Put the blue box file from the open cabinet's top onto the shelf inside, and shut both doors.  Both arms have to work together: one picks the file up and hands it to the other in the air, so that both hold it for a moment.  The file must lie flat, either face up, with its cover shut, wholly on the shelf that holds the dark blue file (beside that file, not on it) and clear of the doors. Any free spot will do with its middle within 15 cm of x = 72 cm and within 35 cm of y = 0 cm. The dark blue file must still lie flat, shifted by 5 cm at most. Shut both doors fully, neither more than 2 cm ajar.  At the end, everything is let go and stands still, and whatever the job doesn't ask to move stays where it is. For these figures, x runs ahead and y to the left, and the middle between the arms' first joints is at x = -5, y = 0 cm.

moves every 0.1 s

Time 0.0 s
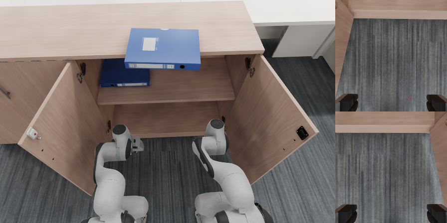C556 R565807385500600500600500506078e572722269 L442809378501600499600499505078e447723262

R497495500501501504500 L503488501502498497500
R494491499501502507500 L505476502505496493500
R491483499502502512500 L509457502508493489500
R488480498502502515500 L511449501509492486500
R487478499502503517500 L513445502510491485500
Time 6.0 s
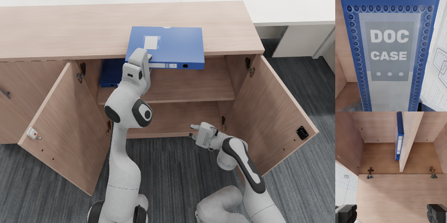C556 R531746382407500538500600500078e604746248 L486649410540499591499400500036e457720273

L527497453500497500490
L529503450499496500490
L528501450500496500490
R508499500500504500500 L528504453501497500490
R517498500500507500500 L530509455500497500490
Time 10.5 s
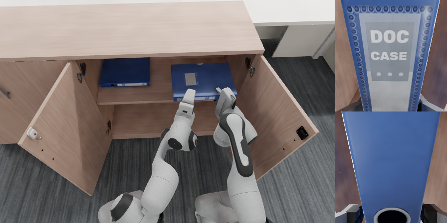C556 R563710416458500591501600500052e577727261 L534709414533500594499400500036e474723275

R500499499500500500460
R500499499500500500460
R500500499500500500466
R500500499500500500466
R500500499500500500466
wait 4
L500500500500500500526
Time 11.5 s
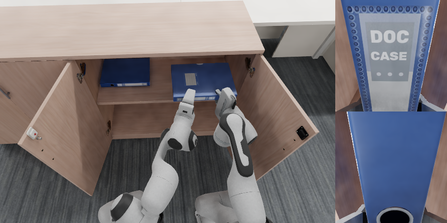C556 R563709416458500591501600500035e577727261 L534709414533500594499400500036e474723275

L500500500500500500526
L500500500500500500526
L501503500500500501508
R500498500 L501504501
L501502500
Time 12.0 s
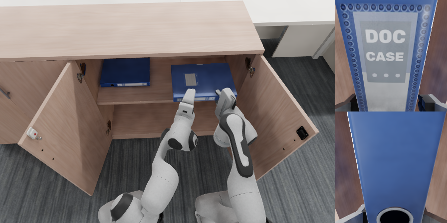C556 R563710415458500591501600500035e577727261 L534709414533499594499400500059e474723275

hold
hold
hold
R499500508 L493502489500500501519
R499500516 L486502478500500501519
R498504528 L474501460500500501510
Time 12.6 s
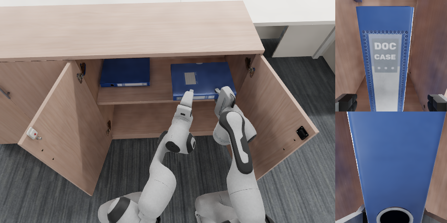C556 R562710419458501591501600500035e576725264 L531709409533499594499400499080e470724270

R498507535 L468500452
R498524533 L460496454
R499536529 L457493460
R500547523 L453490467
R500546522 L452489468
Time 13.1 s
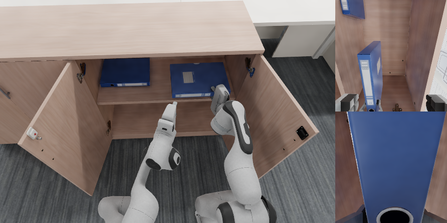C556 R562727434458501591501600499035e575719279 L509705389532499595500400499077e456733247

R500547522 L452489467499499500500
R499547523 L452489467e488535461
R500544520 L453489468
R500541517501500501490 L452488469
R501536509 L452488469
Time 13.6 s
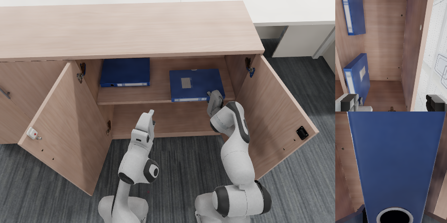C556 R561751444458501591500600499035e573716291 L484697373531499595499400499077e449749230

R501532503 L453489468499499501500
R501521500 L458490472
R501513499 L462491476
R501507500 L472493483
R501505500 L478495486
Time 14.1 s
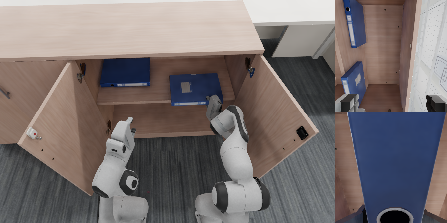C556 R561760444458500591500600500035e573716294 L465692361530499595500400499077e448762222

R501502501500501500526 L490499493
R501500501500501500526 L497501498
R501500501500500500525
R500502500500500500505
R500502500
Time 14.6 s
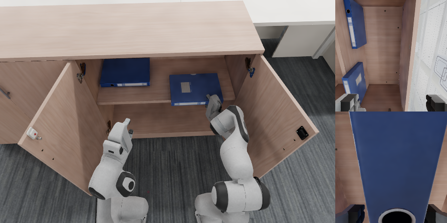C556 R561759445458500591500600500060e573716294 L463692360531500595500400500077e447764222

hold
hold
hold
hold
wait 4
R496500489
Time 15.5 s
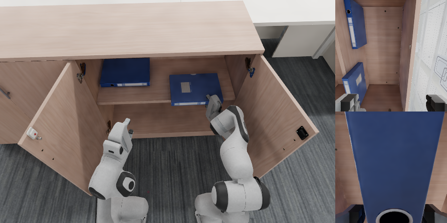C556 R561760444458500591500600500059e573716293 L463692360530500595500400500077e448764222

R492500478
R485500468
R482499468
R478499478500500500492
R478497487500500500492
